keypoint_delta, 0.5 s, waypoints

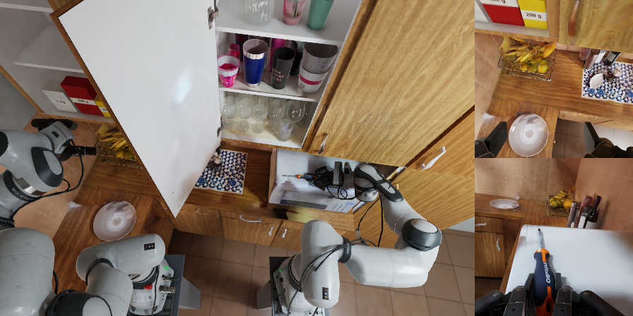R 416 1222 640, -89 38 26, 22 -14 96, 29. L -553 789 510, -1 86 51, 100 1 0, 89. Camera 1557, 2 85 53, 100 -2 0

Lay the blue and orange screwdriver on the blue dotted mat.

R502486499506498526493506470
